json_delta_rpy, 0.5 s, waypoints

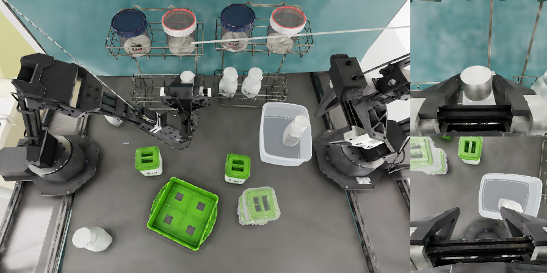R -19 -260 269, 0 42 -91, 100 -1 -1, 62. L 238 54 153, 100 -3 4, -3 -100 -1, 39. Camera -258 -1 701, 45 0 -89, -2 -100 -1

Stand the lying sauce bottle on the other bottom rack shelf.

{"right": {"position": {"x": 0.7, "y": 0.1, "z": -0.2}, "rotation": {"roll": -0.4, "pitch": 0.0, "yaw": -0.8}, "grip": 1.00}, "left": {"position": {"x": -3.1, "y": 2.3, "z": -3.6}, "rotation": {"roll": -0.6, "pitch": -1.1, "yaw": -0.3}, "grip": 0.42}}
